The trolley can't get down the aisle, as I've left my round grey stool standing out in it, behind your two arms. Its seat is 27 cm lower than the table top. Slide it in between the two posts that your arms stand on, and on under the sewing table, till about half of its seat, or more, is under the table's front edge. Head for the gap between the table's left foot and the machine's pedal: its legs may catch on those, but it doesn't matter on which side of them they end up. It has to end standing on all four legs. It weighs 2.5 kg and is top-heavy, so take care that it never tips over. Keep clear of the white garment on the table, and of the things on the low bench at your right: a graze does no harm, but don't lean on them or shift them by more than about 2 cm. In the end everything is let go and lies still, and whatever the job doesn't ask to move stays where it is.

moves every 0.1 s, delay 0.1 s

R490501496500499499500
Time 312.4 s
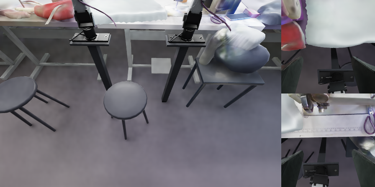C557 R579531487503587548600497499087 L417532488500588548600502497087

R480502491499498498500
R470503484500497497500
R466500478502498496500
R474496480503500497500
R476498480504501497500
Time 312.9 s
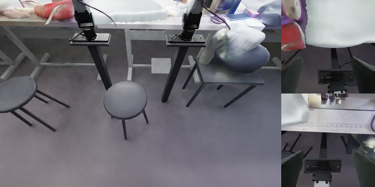C557 R567534481502589545600494508087 L417532488500588548600502497087

R475504479503500496500
R480504483502501497500
R482504483503502498500
R479508481503501498500
R483507485503501498500
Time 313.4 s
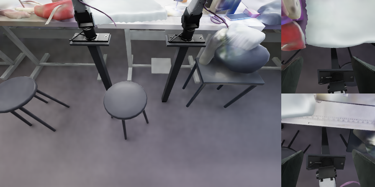C557 R556539473503590543599490514087 L417532488500588548600502497087

R483508485502502499500
R481513484501502499500
R483512486
R483514485501502499500
R481516484501501499500
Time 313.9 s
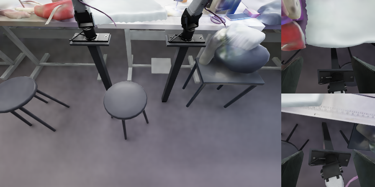C557 R548545465504592540598488518087 L417532488500588548600502497087

R482516485501501499500
R482518486501502499500
R482520485500502499500
R482520485500502499500
R482521484500502499500
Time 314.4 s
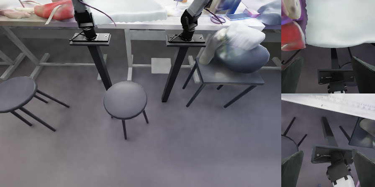C557 R540555457506594535596484524087 L417532488500588548600502497087

R481524483500502498500
R481525484500501497500
R480527484500502497500
R480529484500502497500
R480530482500502497500
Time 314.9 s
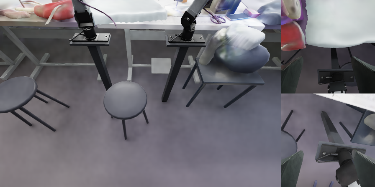C557 R531567448510594531594481529087 L417532488500588548600502497087

R487520489501503498500
R487520488502503498500
R485524486502502498500
R483530482501501497500
R488523487501502497500
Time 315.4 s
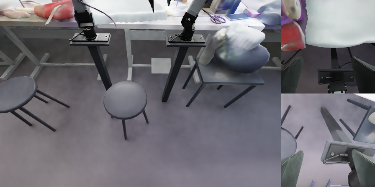C557 R525578441514594530592476532087 L417532488500588548600502497087

R488523487502503498500
R485526485502503499500
R484532481501502498500
R489524486501503499500
R489524485501504499500
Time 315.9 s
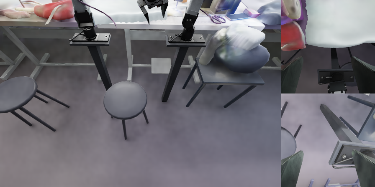C557 R520589434519594529590472532087 L417532488500588548600502497087

R487528483501504500500
R485534479500504499500
R491526484499504499500
R490526484498505500500
R488530483498505501500
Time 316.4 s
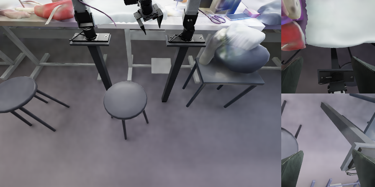C557 R515600428520593529591471530087 L417532488500588548600502497087

R487536479497505500500
R493527483498505499500
R493527484497506500500
R490531484497507501500
R489538482496508500500
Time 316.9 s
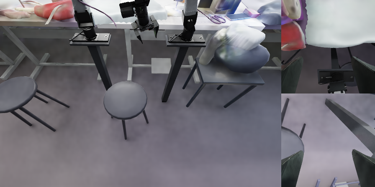C557 R511613422521594526592472526087 L417532488500588548600502497087

R495528486496506498500
R494528487496507499500
R490531487496508501500
R488537486495508501500
R489538486494509500500
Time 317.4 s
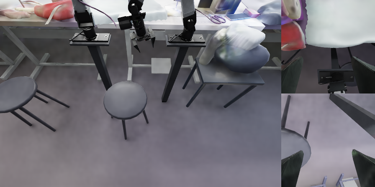C557 R508628418525595520594471520087 L417532488500588548600502497087

R486539487494509501500
R484536487494509501500
R480536488493510503500
R479537489493510503500
R481536490493509503500
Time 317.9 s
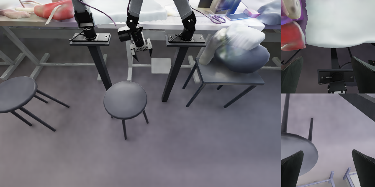C557 R505645414527596511595472513087 L417532488500588548600502497087

R481536490493509503500
R480537491493510503500
R481536492493510503500
R481537492493509503500
R480537492493509504500
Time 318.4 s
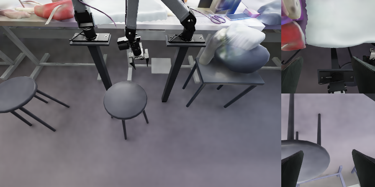C557 R501661411526597501596474506087 L417532488500588548600502497087

R481537492493509503500
R481537491492509504500
R480538491492508504500
R481537491492508504500
R480537491492508505500
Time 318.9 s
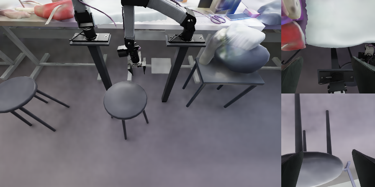C557 R496678408522597492598478500087 L417532488500588548600502497087

R479538490492508506500
R480537491492507505500
R481537490492507505500
R480538490492507506500
R480536490492507506500
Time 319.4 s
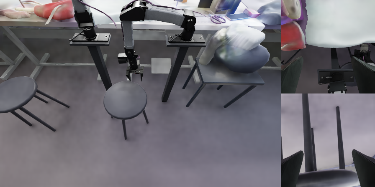C557 R490695405514598483599484495087 L417532488500588548600502497087

R482536489492507506500
R483534489492506507500
R484531490492506506500
R488521491494505504500
R489516492494504504500
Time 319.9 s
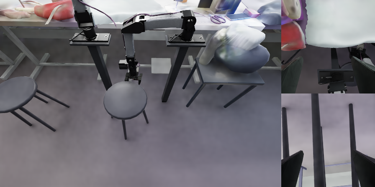C557 R486709401507597476599490490087 L417532488500588548600502497087

R488514493495504505500
R489514493495503505500
R493513493495503503500
R494511494496502503500
R493509494496502503500
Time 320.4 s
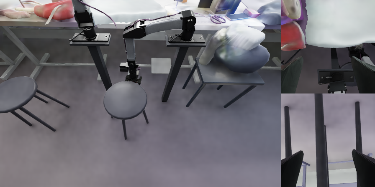C557 R484715400503596472599494487087 L417532488500588548600502497087

R492508495496502503500
R491508495496502503500
R492507495496502503500
R494505495497501503500
R494502496498501502500
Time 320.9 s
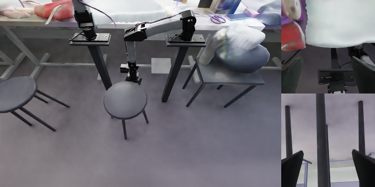C557 R483718399500595470599495486087 L417532488500588548600502497087

R494501497
R493500498498501502500
R494500498
R495500497
R496500498
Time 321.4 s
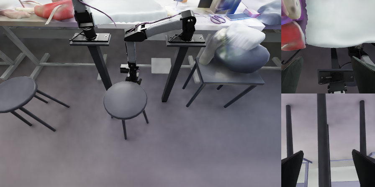C557 R482718398499595469599496485087 L417532488500588548600502497087

R498500499
hold
hold
hold
hold
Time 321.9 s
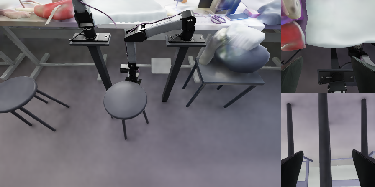C557 R482718398499595468599496485087 L417532488500588548600502497087

R496504486497500501500
R493508471494500501500
R495507472494500501500
R498505470494500500478
R497505472493501500478
R496504477495501500474
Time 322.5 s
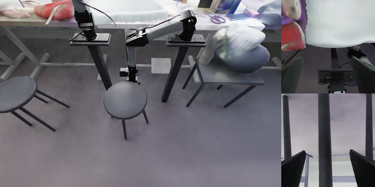C557 R479722389496592462599498485066 L417532488500588548600502497087

R498502483496501499486
R499500491498501499460
R499499496499501500460
R500499497499500499462
R503499497499499499479
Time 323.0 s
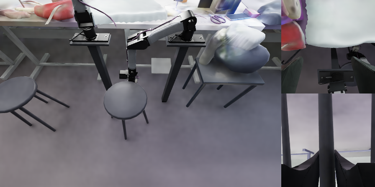C557 R478722385495591459599498484022 L417532488500588548600502497087

R502499497499499499479
R502499497499499499479
R506502501501500498490
R510505505502500497490
R518508512504499495490
R527510519505498494490
R538510527505493492490
R550509535505488491490
R548508534505488492490
R551507537506485492490
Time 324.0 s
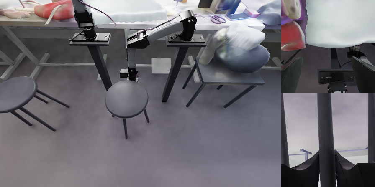C557 R482722390500591458599495488023 L417532488500588548600502497087

R555507538507482492490
R551507534507483492490
R553506538506482492490
R554506541507480491490
R550505536506482492490
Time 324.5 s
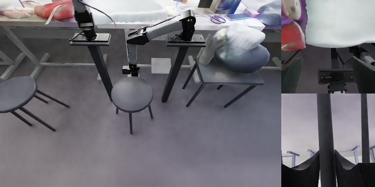C557 R492722400509591460600491503023 L417532488500588548600502497087

R547505540507480493490
R546504543507479493490
R543504538507481493490
R538504544507480494490
R534503548508478494490
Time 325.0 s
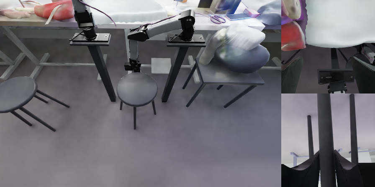C557 R500722411517591463597489519023 L417532488500588548600502497087

R530503544508480495490
R526503546509480495490
R523502543509481495490
R521502540509482496490
R519501539509483496490
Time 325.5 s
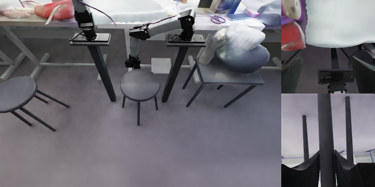C557 R503722421523592467594488532023 L417532488500588548600502497087

R518501537509484496490
R517501532509485496490
R514501525507488497490
R512500519506490498490
R510500515504491498490
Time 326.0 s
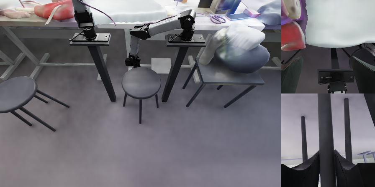C557 R504722425524592469592488537023 L417532488500588548600502497087

R509500512503492499490
R507500510502492499490
R506499508501493500490
R506499508502493500526
R506499508502493500526
R506499508502493500522
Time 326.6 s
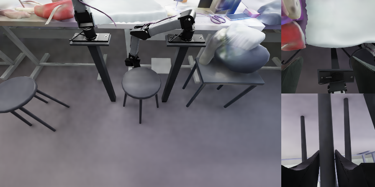C557 R504722425525592469591489539046 L417532488500588548600502497087

R505499507502495499500
R505499507502496499500
R505499507503497499500
R504499506502497499500
R503499505
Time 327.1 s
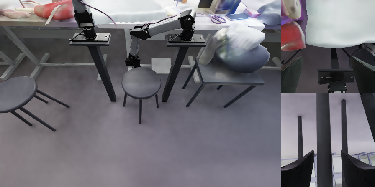C557 R506722425527592471590488543047 L417532488500588548600502497087

R497498505
R497498504
R496498503
R496498502
R496498501
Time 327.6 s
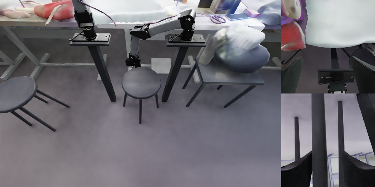C557 R507722426527592472589487544047 L417532488500588548600502497087

R495498501
R495498501
R495498501
R495498501
R495498501
R495498501
R496499501
R497499500
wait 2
R490502504503500504536
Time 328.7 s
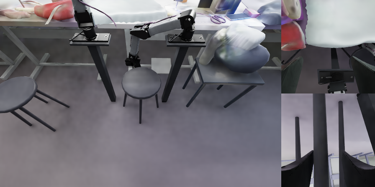C557 R506722427527592472589488544047 L417532487500588548600502497087

R482504509507498507536
R471504514511497512519
R466503517513496514500
R478502511510497509500
R479500509510496509500
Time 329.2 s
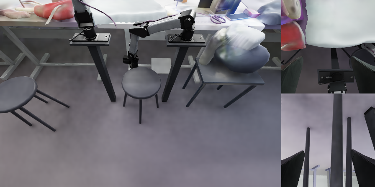C557 R492722433510598483589499545083 L417532487500588548600502497087

R478499510512496510500
R482498507510497508500
R477493508510496509500
R472489509511496511500
R476490508510496510500
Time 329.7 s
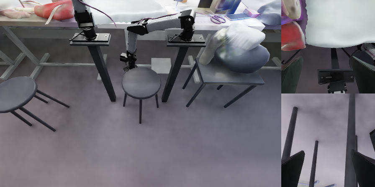C557 R482721437495600495587507549083 L417532487500588548600502497087

R472482507511494512500
R468475506513493514500
R469464502513490514500
R470456499512487514500
R480452495510485511500
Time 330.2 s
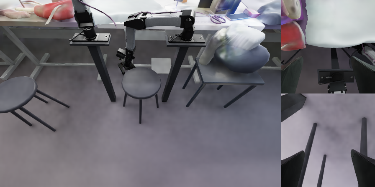C557 R465708440470595508579520558083 L417532487500588548600502497087

R489452491509484509500
R501455486507482506500
R508457482506481504500
R514457477505479502500
R517456473504477502500
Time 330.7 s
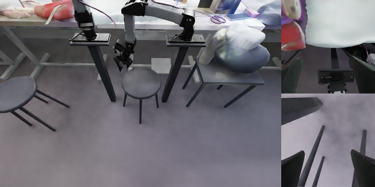C557 R463687436459591510564521574083 L417532487500588548600502497087

R520456468504474502500
R524456465503472501500
R528461462502471500500
R529465461502470499500
R528472461502470498500
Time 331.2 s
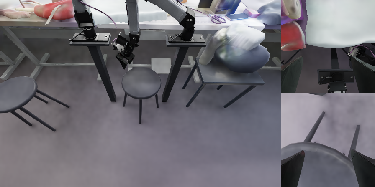C557 R471668424457590500538518591083 L417532487500588548600502497087

R527478461502470497500
R521487471501478497500
R521491470501478496500
R523491467502476495500
R524491460503473495500
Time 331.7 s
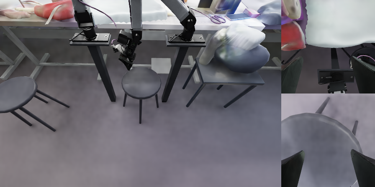C557 R478661413462592491513515598083 L417532487500588548600502497087

R521491458503471496500
R519493458503471495500
R519495459503472495500
R515497457503472496500
R508497456503472498500
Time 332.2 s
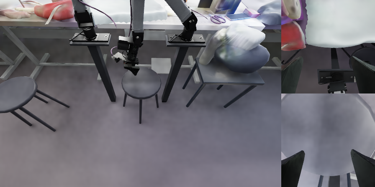C557 R488657395477596485475510596083 L417532487500588548600502497087

R505498454504472499500
R505499455504473500500
R503501470503481500500
R505505473505482500500
R509508470506480499500
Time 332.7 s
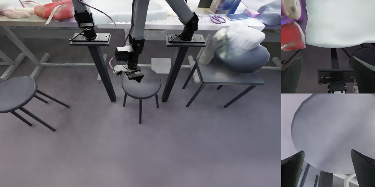C557 R490655379485597482447507584083 L417532487500588548600502497087

R508510476505484499500
R513516473506481499500
R518523474509480497500
R517523484508484497500
R518525480508482498500
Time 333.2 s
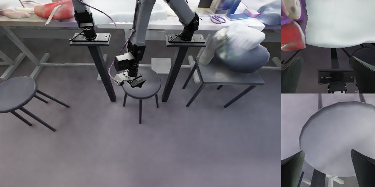C557 R493656365488598484428502569083 L417532487500588548600502497087

R518527477509480499500
R514526485509485499500
R519529483509482499500
R519533483511481500500
R515531490510484500500
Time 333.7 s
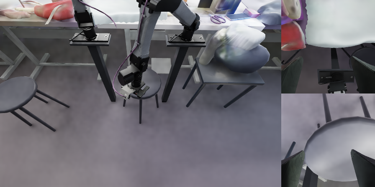C557 R496661354489599488415497552083 L417532487500588548600502497087

R519534488510482500500
R519538488511481500500
R516535492510484500500
R520539493510482501500
R519543494511481501500
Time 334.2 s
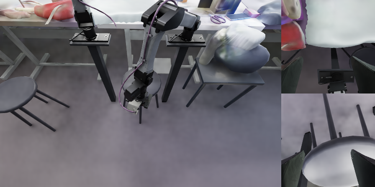C557 R501670345489599494405491531083 L417532487500588548600502497087

R516540498510484501500
R518544503511482501500
R517548505513480502500
R514542507511483501500
R515546513512481501500
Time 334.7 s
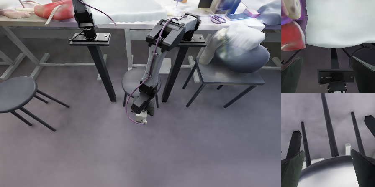C557 R505683339486599500401486509083 L417532487500588548600502497087

R511549516513480502500
R508543516512483502500
R509545523513482501500
R506547526514480501500
R504542524512483501500
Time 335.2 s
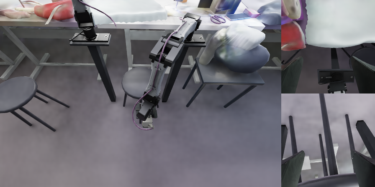C557 R505696340482598506402483487083 L417532487500588548600502497087

R506543531514482500500
R506542532514481499500
R504541531513482500500
R507531528511486499500
R507527528510488499500
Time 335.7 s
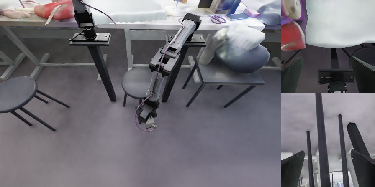C557 R504707346479597513407484467083 L417532487500588548600502497087

R506525525509489499500
R505526525509490499500
R508526528509491499500
R509525529509493498500
R509523527508493498500
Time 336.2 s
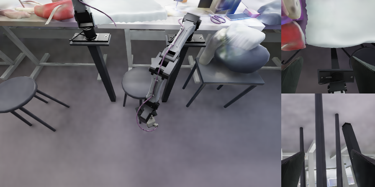C557 R503711348477596516411486457083 L417532487500588548600502497087

R509522525508494499500
R509521525508494499500
R509521526508494499500
R510519525507496498500
R510517524506497498500
